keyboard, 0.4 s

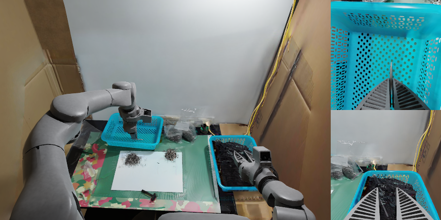R 303 733 590, -4 47 88, 100 1 5, 31. L -151 848 787, 1 98 19, 2 19 -98, 4. Camera 878, 0 65 76, 100 0 0

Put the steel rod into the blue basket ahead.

L> z18
